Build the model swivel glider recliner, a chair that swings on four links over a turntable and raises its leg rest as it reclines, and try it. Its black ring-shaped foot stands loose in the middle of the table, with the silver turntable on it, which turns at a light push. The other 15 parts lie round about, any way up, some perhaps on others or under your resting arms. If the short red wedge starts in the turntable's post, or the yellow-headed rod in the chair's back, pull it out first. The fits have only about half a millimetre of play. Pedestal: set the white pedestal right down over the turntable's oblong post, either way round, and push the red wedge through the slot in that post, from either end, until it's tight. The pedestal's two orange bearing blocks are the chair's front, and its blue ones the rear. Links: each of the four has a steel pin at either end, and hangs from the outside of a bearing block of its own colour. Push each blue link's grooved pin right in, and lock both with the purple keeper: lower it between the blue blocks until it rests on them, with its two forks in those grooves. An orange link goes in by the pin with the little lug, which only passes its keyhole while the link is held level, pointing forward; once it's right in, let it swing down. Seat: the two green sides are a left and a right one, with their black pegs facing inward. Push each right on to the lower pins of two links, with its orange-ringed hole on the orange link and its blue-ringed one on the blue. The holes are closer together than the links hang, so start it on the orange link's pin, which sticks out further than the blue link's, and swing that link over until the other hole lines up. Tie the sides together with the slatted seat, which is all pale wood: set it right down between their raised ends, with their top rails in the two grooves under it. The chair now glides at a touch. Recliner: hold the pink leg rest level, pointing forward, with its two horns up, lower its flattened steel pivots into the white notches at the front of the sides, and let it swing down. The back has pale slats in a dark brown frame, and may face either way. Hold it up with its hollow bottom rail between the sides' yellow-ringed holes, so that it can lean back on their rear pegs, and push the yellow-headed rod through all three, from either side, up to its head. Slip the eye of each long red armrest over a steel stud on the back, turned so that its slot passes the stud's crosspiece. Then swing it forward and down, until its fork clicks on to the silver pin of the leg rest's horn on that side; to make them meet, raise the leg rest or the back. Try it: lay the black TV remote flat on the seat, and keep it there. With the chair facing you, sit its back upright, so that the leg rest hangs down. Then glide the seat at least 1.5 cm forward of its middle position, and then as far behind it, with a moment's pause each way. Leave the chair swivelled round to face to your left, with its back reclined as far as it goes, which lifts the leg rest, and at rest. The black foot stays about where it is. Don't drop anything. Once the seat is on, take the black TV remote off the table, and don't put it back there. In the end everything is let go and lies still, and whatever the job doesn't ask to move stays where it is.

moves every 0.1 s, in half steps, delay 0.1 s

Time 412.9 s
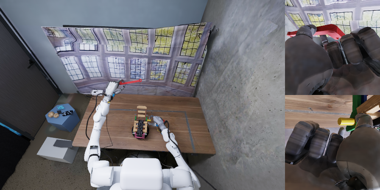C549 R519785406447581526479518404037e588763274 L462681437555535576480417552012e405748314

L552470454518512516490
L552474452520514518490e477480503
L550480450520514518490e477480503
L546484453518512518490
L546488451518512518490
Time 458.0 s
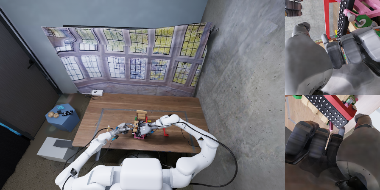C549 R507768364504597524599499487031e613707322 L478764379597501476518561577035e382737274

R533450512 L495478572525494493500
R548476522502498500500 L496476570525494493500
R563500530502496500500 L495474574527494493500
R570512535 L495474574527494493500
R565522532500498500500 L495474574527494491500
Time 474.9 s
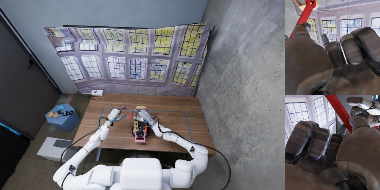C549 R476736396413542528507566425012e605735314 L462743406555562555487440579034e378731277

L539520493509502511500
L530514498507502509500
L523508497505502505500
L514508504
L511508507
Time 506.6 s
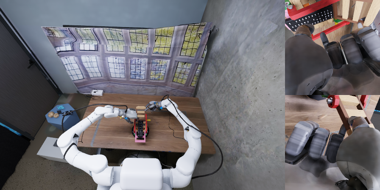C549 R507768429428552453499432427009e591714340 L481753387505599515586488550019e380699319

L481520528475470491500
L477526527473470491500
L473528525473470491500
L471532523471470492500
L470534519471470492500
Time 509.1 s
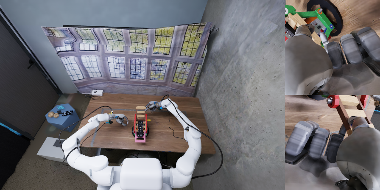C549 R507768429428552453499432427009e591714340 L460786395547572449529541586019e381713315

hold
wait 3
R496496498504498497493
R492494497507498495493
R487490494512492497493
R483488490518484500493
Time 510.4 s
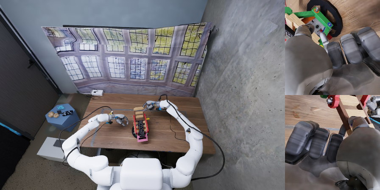C549 R501763424438564455517455413009e594716337 L460786395547572449529542586019e381713315

R486488480525478507493
R493494487515488506493
R495496489513490506493
R495494487515488506493
R495494487515486506493
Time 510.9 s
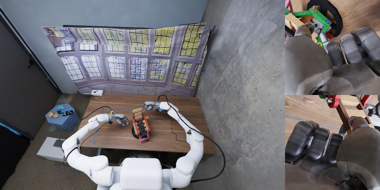C549 R498761420441568457531470410009e595719335 L460786395547572449529542586019e381713315

R497496490513488506493
R497496490515488506493
R497496490513490506493
R497498492509490505493
R499498494509492505493
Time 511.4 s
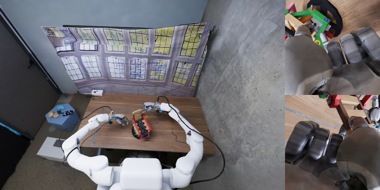C549 R497761418442570459540482410009e595721334 L460786395547572449529542586019e381713315

R498498496505494505531
R500500500502498502531
R500498502500500500522
hold
hold
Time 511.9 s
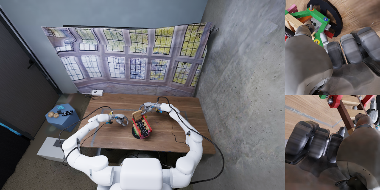C549 R497761417442570460544485411035e594722334 L460786395547572449529542586019e381714315

hold
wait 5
L511510525496490498480
L520520551490482497480
L531528562486478496500
L537528563485478494500
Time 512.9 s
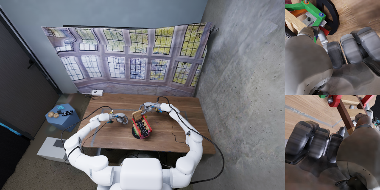C549 R497761417442570460544485411035e594721334 L462790403553568450520547586000e384716318

L532522552487482494500
L535528548485480494500
L538534551481476492500
L530526532487484494500
L533530524485484494500
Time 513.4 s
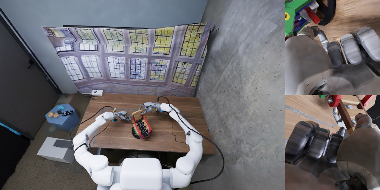C549 R497761417442570460544485411035e594721334 L469797415566558452508558581000e393722326

L537536531479478491500
L545546526473476489500
L548544518473478489500
L533530508483486494500
L530524502487490494500
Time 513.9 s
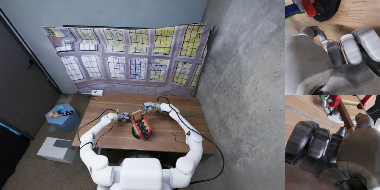C549 R497761417442570460544485411035e594721334 L476806420577545455499572570000e400727330

L526520499485490494500
L527524497485490494500
L524518499489492495500
L516510500494496497500
L513504495
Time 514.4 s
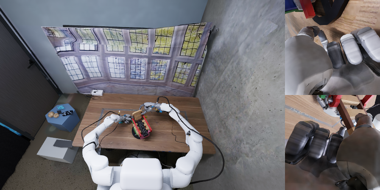C549 R497761417442570460544485411035e594721334 L482811420582536457497579561000e405731332

L511500493
L514498488
L509498489500498500500
L509498489
L509500489
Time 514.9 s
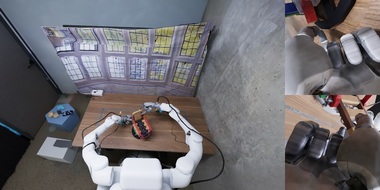C549 R497761417442570460544485411035e594721334 L484811418583536457496580561000e404731331

L505500495
hold
hold
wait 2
L500494496
L501490490
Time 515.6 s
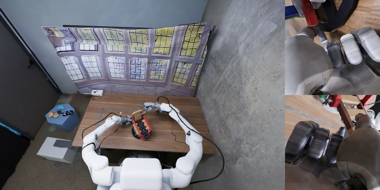C549 R497761417442570460544485411035e594721334 L485811417583536458496579561000e403731330

L504490486
L504494486
L503496490
L503498490
L505498489
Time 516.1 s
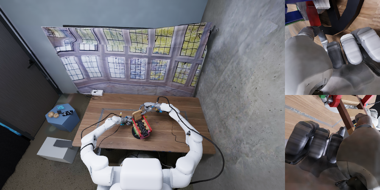C549 R497761417442570460544485411035e594721334 L486809414583537458496579561000e400730329

L505498489
L503500492
L505500495
L505500495
L505500495
L505500495
L505500495
L504500497
L504500497
L504500497
L504500497
L504500497
L502500498
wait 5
L505500495
L505500493
L505500493
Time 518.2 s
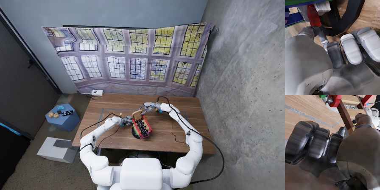C549 R497761417442570460544485411035e594721334 L486809413583537458495579561000e400730328

L505500495
L504500497
L504500497
L502500496
L502500496
L502500496
L504500497
L504500497
L502500496
L502500496
L502500496
L502500496
R502500498500498502500 L487504523
R505500495502494504500 L472508549
R502500496 L474508549
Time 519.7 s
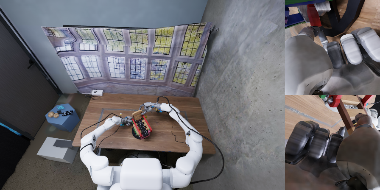C549 R497760417442570459545486412035e594721334 L486810414583535456498580560000e400730328

L463478542508498501526
L454454533512502499526
L437450537514500500517
R500502498500500500463 L436444529520500498500
R500502500500500500463 L440438513526502499500
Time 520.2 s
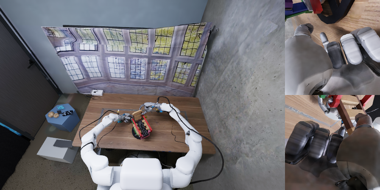C549 R498760417441570459546487412010e594722335 L478801420582536457502575566022e399728329

R500500500500500500492 L445444506526504499500
R502500500500500500493 L437454503530506502500
R502500500500500500493 L434460500534510502500
L447474504524506503500
L449486506521504507500
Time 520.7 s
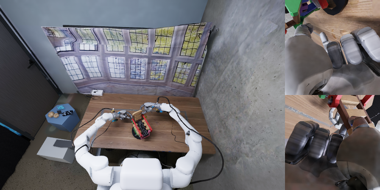C549 R497760417441570459546487412010e593722335 L469790418580544459509558581022e392725324

L447486504523506507500
L447486506523506507500
L453502506517504506500
L461512505513504506500
L467516506511502505500
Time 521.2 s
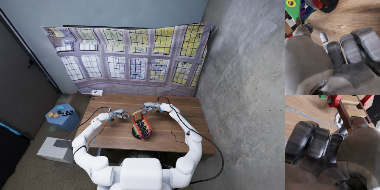C549 R498760417441570459546487412010e593722335 L460788417575554461514545588022e390724322

L477512507509502505500
L479510508509502505500
L479508508510502503500
L477508507508502503500
L479510508507500505500
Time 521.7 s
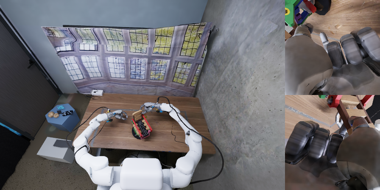C549 R498760417441570459546487412010e593722335 L457791416571558462517539591022e391726322

L485506510506498503500
L489502509
L489500509
L491498509
L491498509
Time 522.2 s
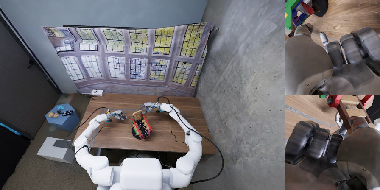C549 R498760417441570459546487412010e593722335 L456792416571560462517537591022e392727323

L491498509
L491498507
L493498505
L496498503
hold
hold
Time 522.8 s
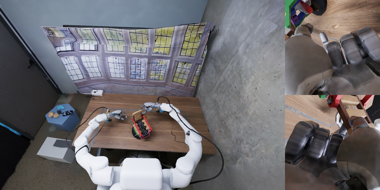C549 R498760417441570459546487412010e594722334 L455792417571560463516536592022e392727323

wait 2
R502500498500506498493
R506498497500512498493
R513498493500518498493
R515498494500522498493
R519498492500526498493
R519498490500528500493
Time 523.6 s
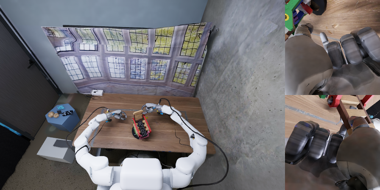C549 R501760416436570469530486406010e603721327 L454792417571560463516536592022e392727323

R520498488500526500493
R518498488500524500493
R511498489500518500493
R509498489500516500493
R511500491500516500493
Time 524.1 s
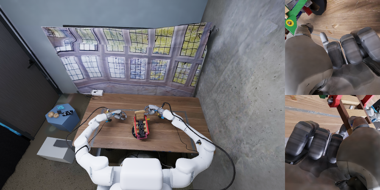C549 R505760415431570482510485402010e611720318 L454792417571560463516536592022e392727323

R509500491500514500493
R507500493500512500493
R507498493500510498493
R505498495500506498493
hold
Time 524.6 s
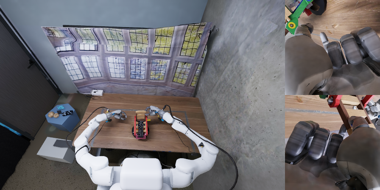C549 R507760413430570489501485401010e614719314 L454792417571560463516536592022e392727323

hold
hold
hold
L522504483500498498515
L542506465500496496515
L557512444506490501509
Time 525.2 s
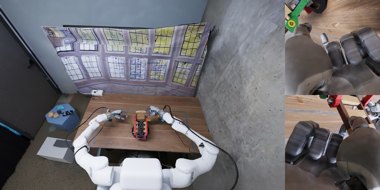C549 R507760413430571489500485401010e614719314 L457791417572560466515535593032e390726321

L553518442511484505500
L543516445509486505500
L533522456507490505500
L530522467507490507500
L530520471505492507500
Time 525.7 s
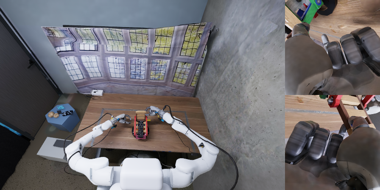C549 R507760413430571489500485401010e614719314 L468793408573565481502525597037e382724310

L527516475505494505500
L516514484
L514516486
L511516491
L515516492
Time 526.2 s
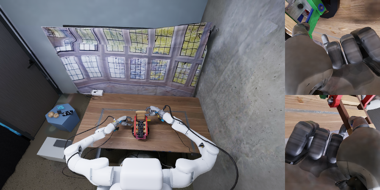C549 R507760413430571489500485401010e614719314 L472796405572568487497522598037e381724307

L517516492
L515516492
L513516493
L509512495
L505508495
